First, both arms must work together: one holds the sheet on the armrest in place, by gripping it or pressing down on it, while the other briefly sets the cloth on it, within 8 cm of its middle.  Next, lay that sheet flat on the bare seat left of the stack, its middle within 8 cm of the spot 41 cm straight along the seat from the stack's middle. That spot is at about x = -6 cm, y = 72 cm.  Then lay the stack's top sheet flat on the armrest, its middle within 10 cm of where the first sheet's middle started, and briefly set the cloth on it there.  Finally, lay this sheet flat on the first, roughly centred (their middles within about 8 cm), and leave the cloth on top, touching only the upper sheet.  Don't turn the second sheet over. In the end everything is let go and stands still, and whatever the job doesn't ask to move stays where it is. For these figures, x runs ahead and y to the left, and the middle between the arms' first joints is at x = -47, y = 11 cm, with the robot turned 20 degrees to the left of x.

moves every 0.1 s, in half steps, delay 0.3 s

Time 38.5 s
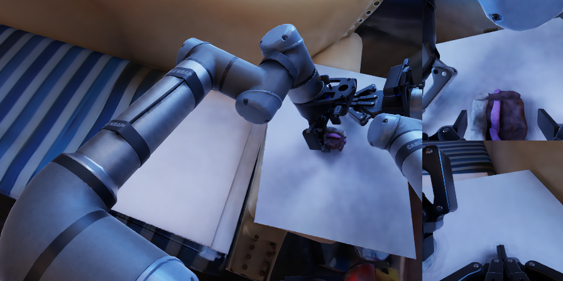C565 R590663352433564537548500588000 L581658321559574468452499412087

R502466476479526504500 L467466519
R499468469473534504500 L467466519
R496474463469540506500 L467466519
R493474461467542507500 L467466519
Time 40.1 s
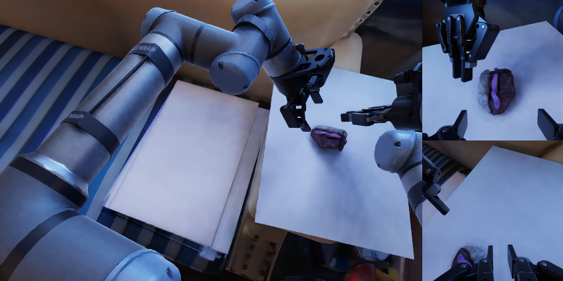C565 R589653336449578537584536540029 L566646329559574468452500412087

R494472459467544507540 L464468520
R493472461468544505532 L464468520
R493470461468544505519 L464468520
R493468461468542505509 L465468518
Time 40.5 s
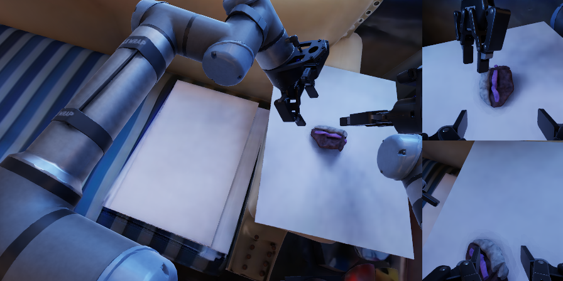C565 R588651331454582534589542518062 L562643331559574468452500412087

R493468461468542505505 L465468518
R493466461468540505500 L467468519
R493466461468540505500 L467468519
R494466462468540505500 L467466519
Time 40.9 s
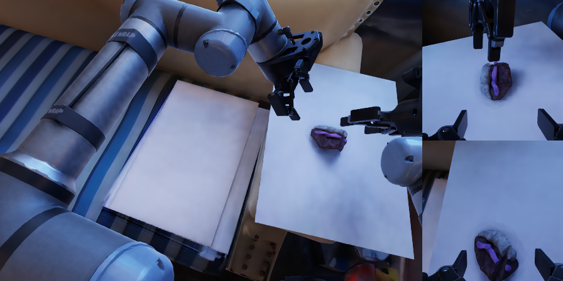C565 R587648326458586530589545496086 L558640333559574468452500412087

R494466462468540505500 L465466518
R494466462471540505500 L464466520
R495474471478532502500 L472474516
R495480481486522502500 L480480509
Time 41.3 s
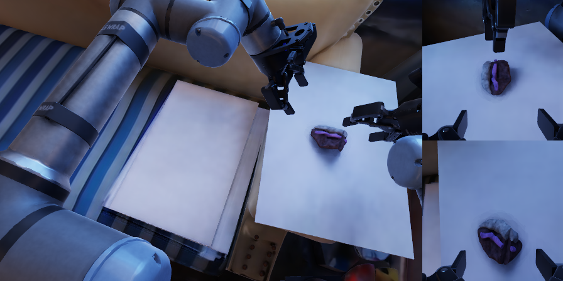C565 R587644321461589524586545475087 L555636336559574468452500412087

R496486489492512501500 L488486506
R498490496497506500500 L492490504
R498494499 L495492503
R500494500 L496492502
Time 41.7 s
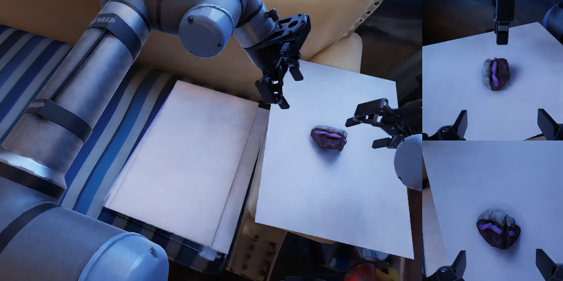C565 R586642317463591520581542458087 L551634337559574468452500412087

R500496500 L496494502
R499496502 L497494500
R499496502
R499496502
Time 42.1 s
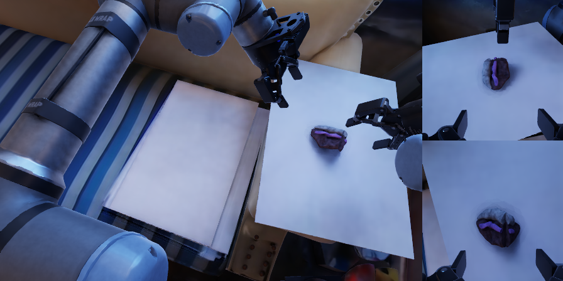C565 R586641317463591520580542457087 L551633338559574468452500412087

R499496502
R499496502
R499496502
R500496500
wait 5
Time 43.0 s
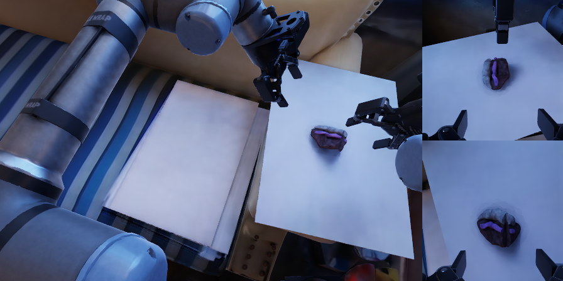C565 R586641317463591520580542457087 L550633338559574468452500412087

L502500494497500500500
L503498477488498496500
L506494451476496491500
L508486422461492484500
L511478396445486476500
L513464378430478469500
L515450369418470465500
L516440372407460459500
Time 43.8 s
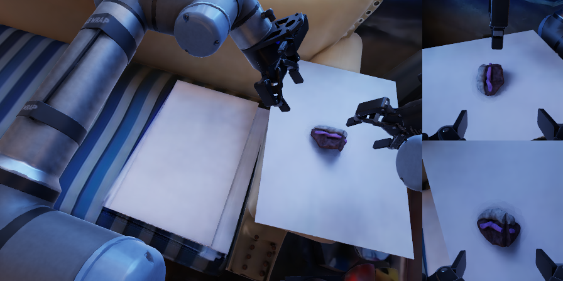C565 R586641317463591520580542457087 L551632333562569463454494412087

L514432386400450458500
L511432409393438458500
L503442438390428461500
L493460471388418464500
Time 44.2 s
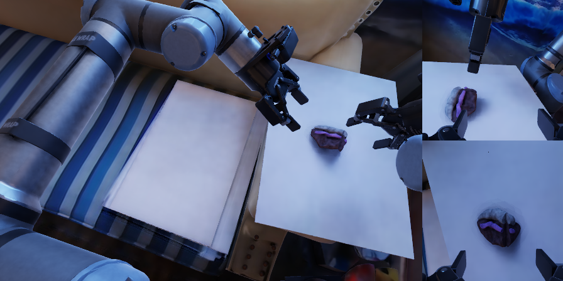C565 R586641317463591520580542457087 L553626317575546452461471413087

L477488500389412472500
L461520523391406479500
L443556539396404486500
L428590545401404495500
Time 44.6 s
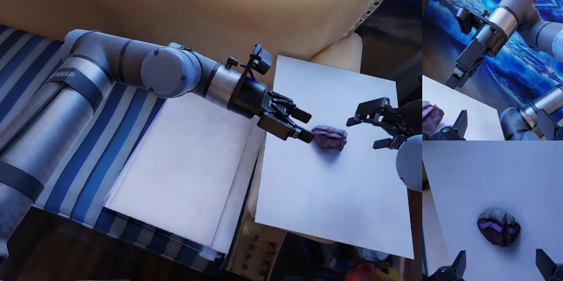C565 R586641317463591520580542457087 L554619307592511463476439425087

L415618542409408502500
L406636535417414508500
L403644522427422511500
L407638510438434514500
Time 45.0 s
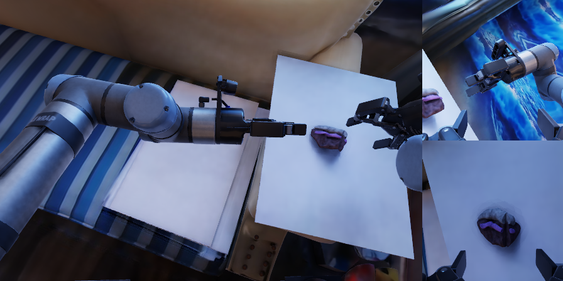C565 R586641317463591520580542457087 L548622311600495500495412453087

L418622501450446514500
L437594496463462511500
L457562496478476508500
L474538497486486504500
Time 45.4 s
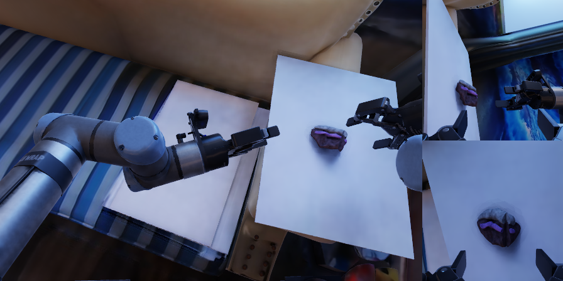C565 R586641317463591520580542457087 L538638314594504533509402484087

L486520499493492502500
L493512499
L497506500
L498504499
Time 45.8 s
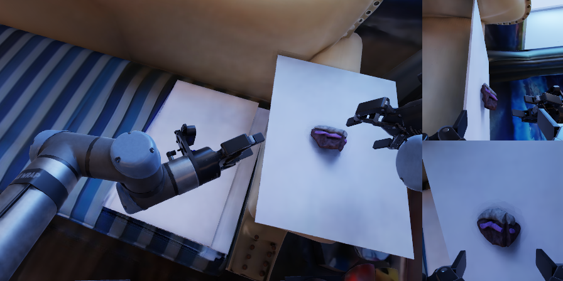C565 R586641317463591520580542457087 L532647314589511544514401497087

hold
hold
hold
hold
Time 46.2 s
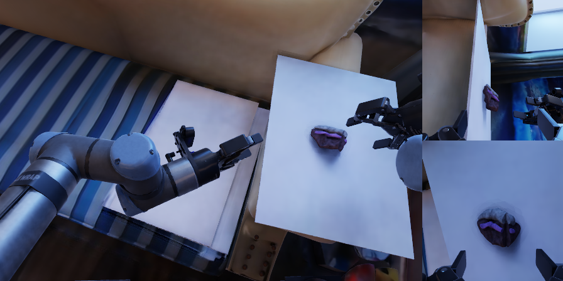C565 R586641317463591520580542457087 L531648314589512545514401498087

hold
R497512503 L504512501500500500473
R492522507 L507518503500502500473
R490534510 L511526506500502500473
R488542511 L512532507
R488546511499498502500 L514534508498500499486
R488546511 L514536508
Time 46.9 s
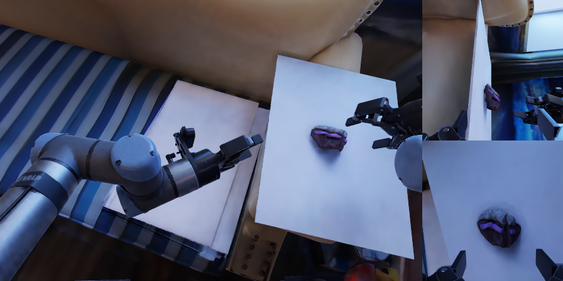C565 R586642317463591520580542457087 L531649314589512545515401498081

R488548511 L514536508
R488538508 L512530507
R488538508 L512530507
R487538507 L512528507
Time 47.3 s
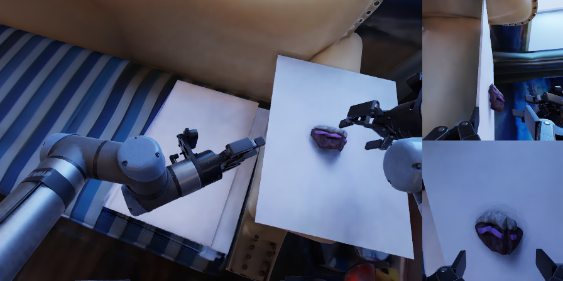C565 R584647319463591520580542457087 L533652315589512545514401499060

R487540507 L514526508
R487542507 L514524508500500497500
R487544507 L518520509
R487544507 L520514511
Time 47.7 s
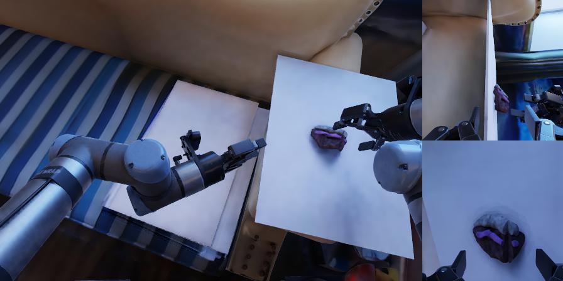C565 R583651320462591520580542457087 L534656315589512545514401499060

R488540506500500500460 L521510512
R488536506500500500460 L523506513
R492526504500500500460 L524502514
R493518502 L524500514
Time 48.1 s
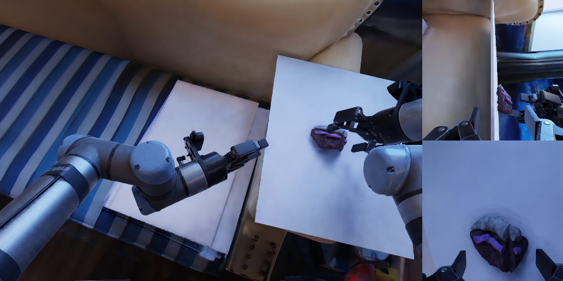C565 R581656321462590520580543457087 L536658316589511545513401499060

R497510500500500500460 L524500514
R497506500498500499460 L526500516
R500504500498500499460 L526500516
R500504500498500499460 L526500516
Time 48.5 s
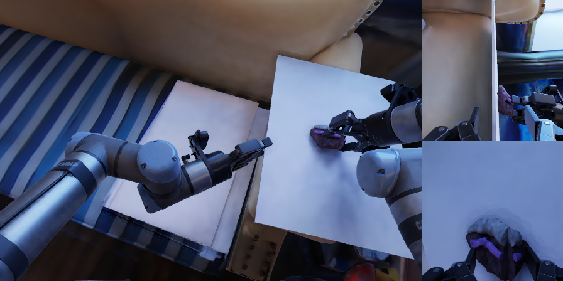C565 R580659322462590520580543457058 L539659318589511545513401499060

R500502500500500500460 L526500516
R500502500500500500468 L524498514
R501490498500500500479 L518498512
R501478498500500500479 L514498508
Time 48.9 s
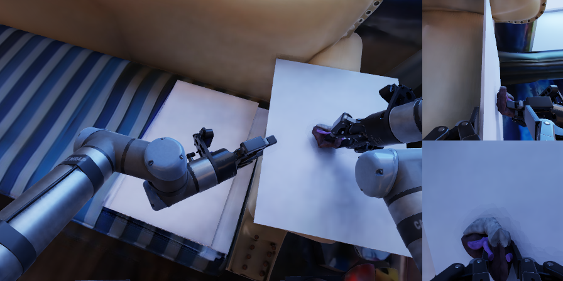C565 R580660322463591520580542457026 L542659319589511545513401499060

R501466498500500500479 L508500506
R500460500 L505500504
R498456499 L502500504500500500460
R498454499 L502500504500500500460
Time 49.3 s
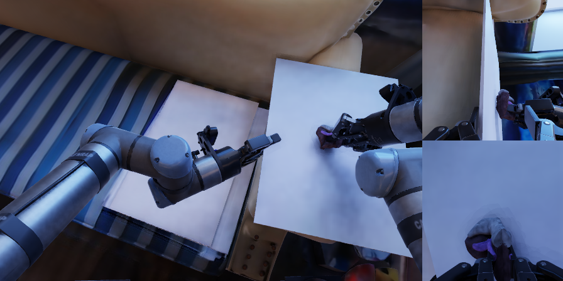C565 R580659322463591520580542457021 L544659320589511545513401499060

R497452497 L500498503500500500460
R496454499
R494454498 L500500503500500500460
R491454498 L500500503500500500469
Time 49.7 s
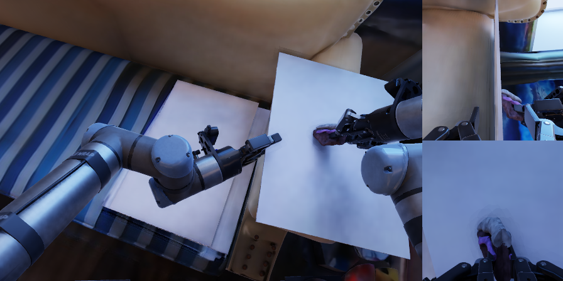C565 R580654322463591520580542457021 L545659320589511545513401499054

R488454498 L500498503500500500480
R488458498 L500498503500500500480
R488458498 L500498503500500500491
R486458499 L500500503500500500495
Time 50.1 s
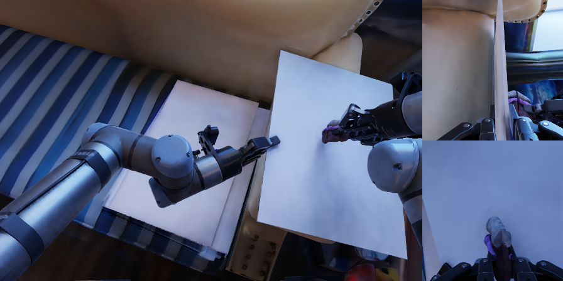C565 R579649321462591520580542457021 L545659320589511545513401499015

R484458497 L498490499500500500495
R484458497 L498482496500500500495
R484456497 L496474489501502498495
R484456497 L493466487503504497495
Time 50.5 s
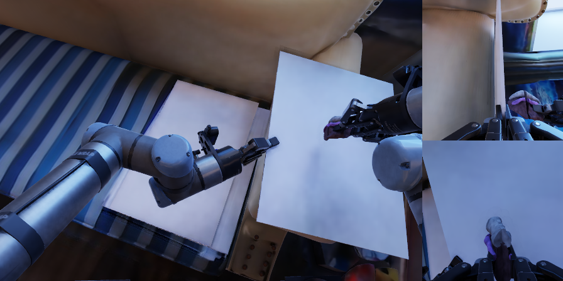C565 R578644321462591520580542457021 L545659320589511545513401499006

R483456496 L491464483502508494495
R481454498 L486464479502510491495
R481454498 L485466478500512490495
R480454497 L483466476500512487495
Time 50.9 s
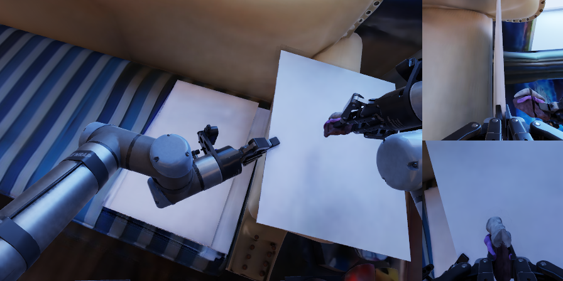C565 R576639321462591520580542457021 L544656319589511544512401499006

R480454497 L482466475500514487495
R483458496 L485470478500512487495
R484460497 L485470478502512488495
R484460497 L485470478502512488495
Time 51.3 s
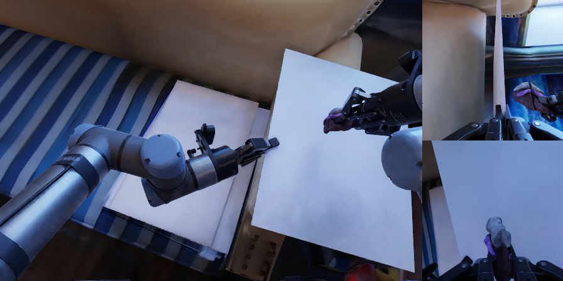C565 R573633321462591520580542457021 L543652317591507540508400499006

R488470498 L488478483502508491495
R491478498 L490484490501506493495
R496486499 L492492494
R498492499 L495496496
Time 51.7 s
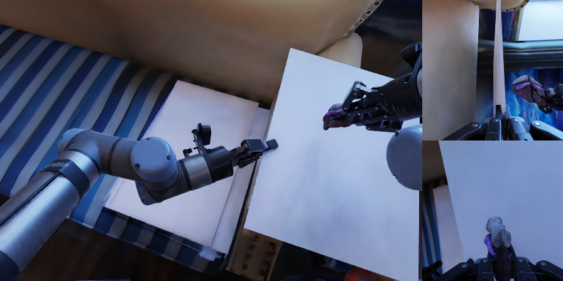C565 R571629321462591520580542457021 L541649314594502535503400498006

R498496499
hold
hold
hold
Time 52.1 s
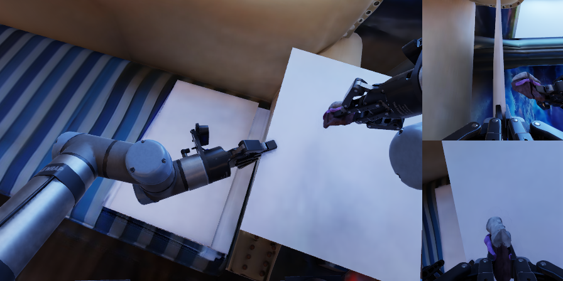C565 R570627321462591520580542457021 L540647313594500533501400498006

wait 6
L493500505
L475502518
L443504536
L405506555
L363510569
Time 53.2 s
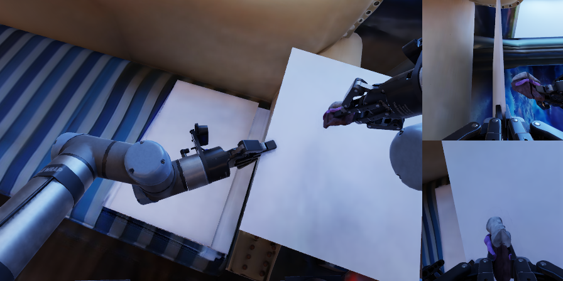C565 R570626320463591520580542457021 L540647313594500533501400498006

L323514576
L289516575
L259518564498498499495
L240518546
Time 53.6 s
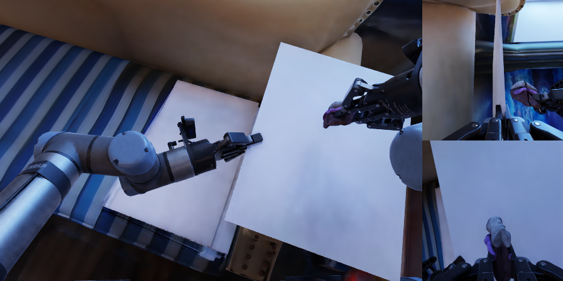C565 R570626320463591520580542457021 L530647319594500533501400498006

L297514527
L293514509
L293512490
L284510476
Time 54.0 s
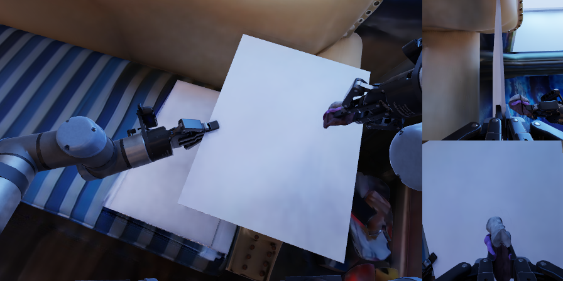C565 R570626320463591520580542457021 L503649327594500534501400498006

L287510462
L305512452498498499495
L339510451
L383508457
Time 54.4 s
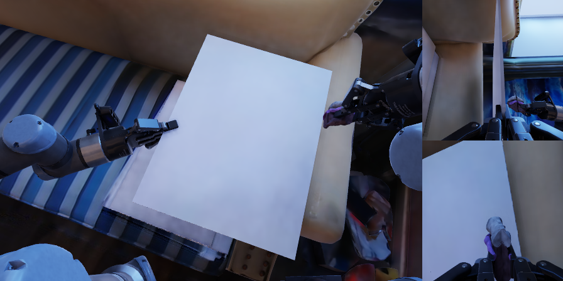C565 R570626320463591520580542457021 L477651327594500534500400498006

L424506470
L458504482
L478502490
L490502497
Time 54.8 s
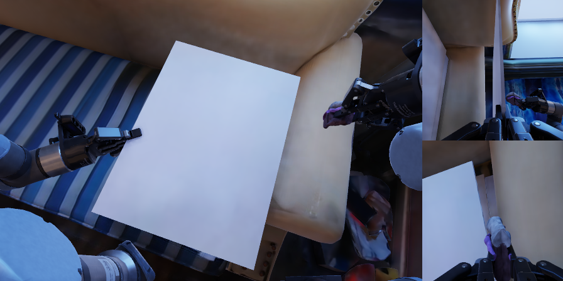C565 R570626320463591520580542457021 L457652322594499535500400498006

L496500499
hold
hold
hold
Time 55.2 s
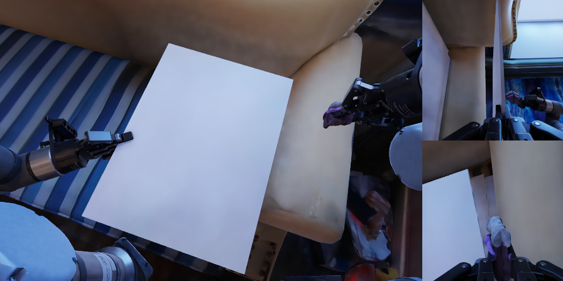C565 R570626320463591520580542457021 L453652320594499535500400498006

L492500504
L472498519
L440498539
L400498564
L359502587502500501495
L321510605502500504495
L287522619
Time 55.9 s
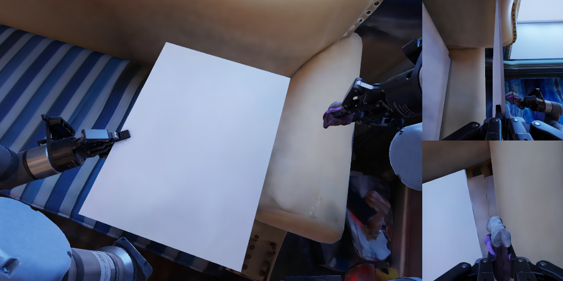C565 R570626321463591520580542457021 L450652322594499535500400499006

L258538626502498507495
L306534598
L292550597
L278568591
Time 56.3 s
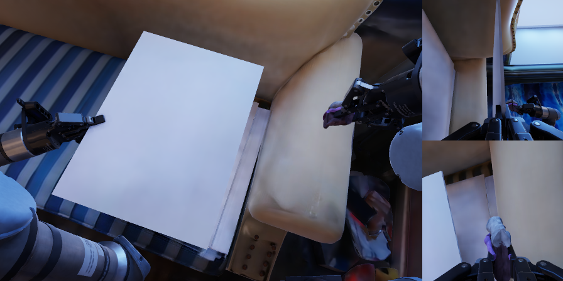C565 R570626321463591520580542457021 L430653334594500535501400498006

L323560571
L303578570500500503495
L291596566501500506495
L274618562501498506495
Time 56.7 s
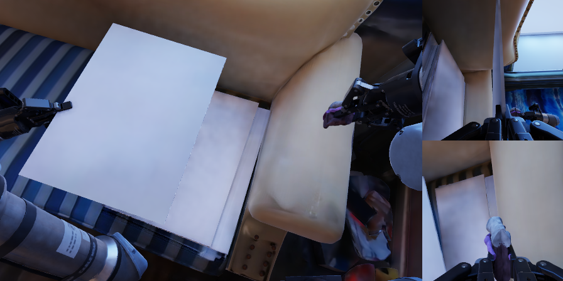C565 R570626321463591520580542457021 L404658346593502536503400497006

L319598547
L322608537499498504495
L332614527499500504495
L336620522499500504495
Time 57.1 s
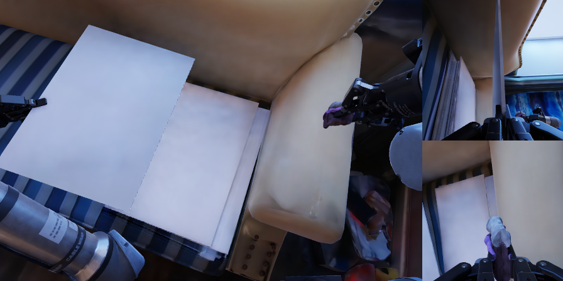C565 R570626321463591520580542457021 L380668355593503536505400497006

L349618515
L374604510499500504495
L407580505
L440554501
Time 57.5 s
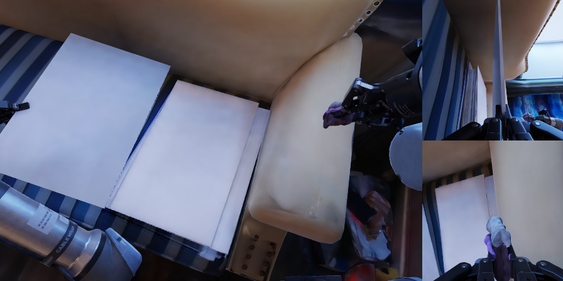C565 R570626321463591520580542457021 L359682359593505536507400497006

L466532501
L483518499
L493510499
L497504500
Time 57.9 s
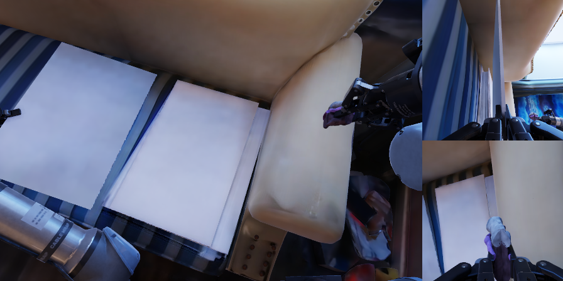C565 R570626321463591520580542457021 L347692359593507536508400498006

hold
hold
L496514505502500504495
L494524511502500507495
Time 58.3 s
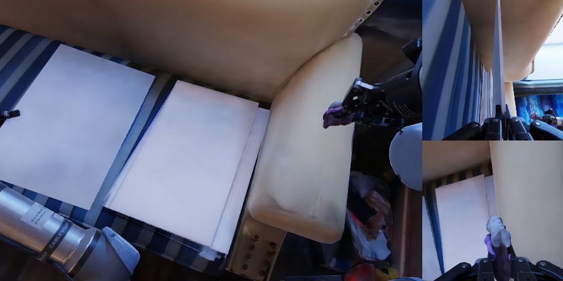C565 R570626321463591520580542457020 L345693359593507536508400498006

L492534514504500511495
L492536517504500511495
L493538518504500511495
L495538516504500511495
L494538513502500510495
L497538510502500507495
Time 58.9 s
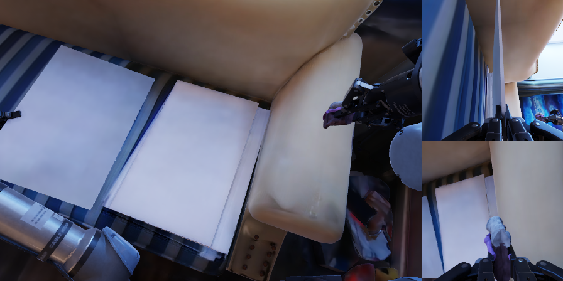C565 R570626321463591520580542457020 L344696361593510536512401496006

L499538507502500504531
L502538504500500503531
L500530503500500500531
L502520501500500500531
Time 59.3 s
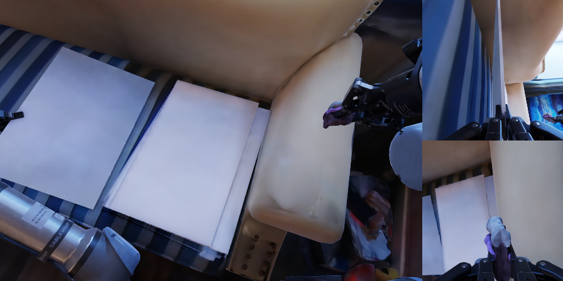C565 R570626321463591520580542457020 L343701362592513537516401495006

L503520503494498508519
L505522504486498517500
L507524503481496523500
L509522505478496531500
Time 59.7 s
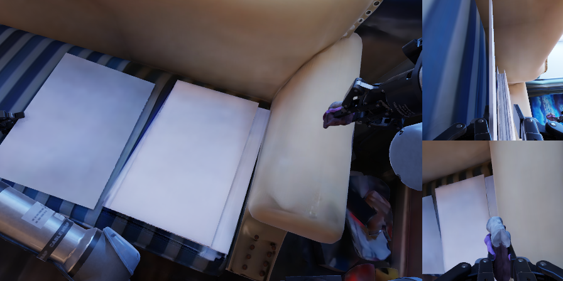C565 R570626321463591520580542457020 L343704362592514537517402495035

L509524505477496532500
L509526505475496534500
L507526503475496534500
L506524502475496534500
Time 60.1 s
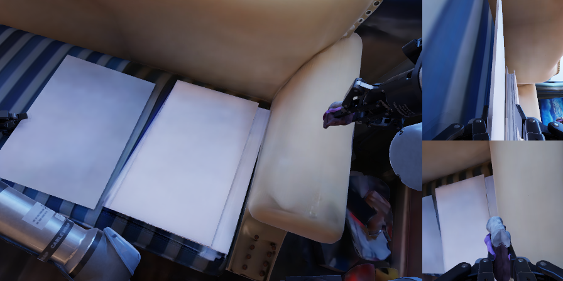C565 R570626321463591520580542457020 L344708363590524536525403502037

L500520500479498529500
L496516499483498525500
L487510494488498518500
L479504494493498512500
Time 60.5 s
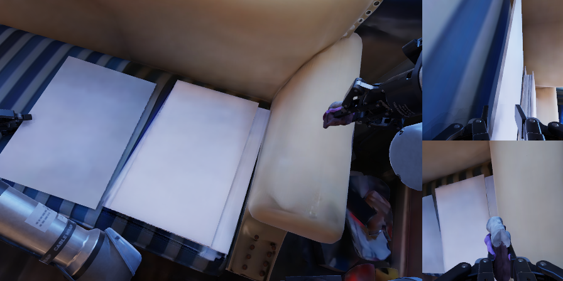C565 R570626321463591520580542457020 L344711363585540534538408512037

L475500490497500507500
L470498489
L464496487
L464498487
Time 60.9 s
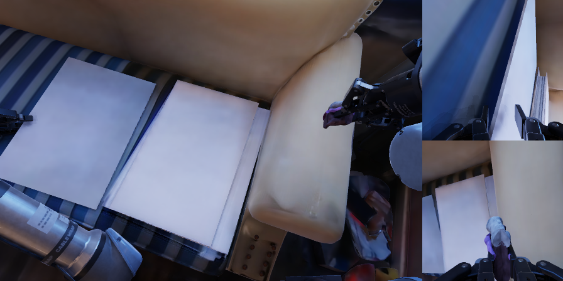C565 R570626321463591520580542457020 L343713362581549532545413518037

L464500487
L464500487
L472488487501500496540
L479476491503500493540
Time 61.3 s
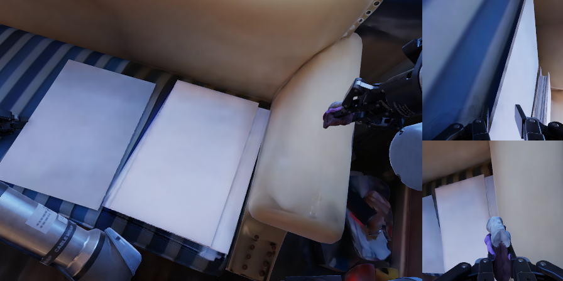C565 R570626321463591520580542457020 L339712361580550532546413518037

L485464493503500490540
L490466497503500490540
L491462498504500488538
L491458498506500487522
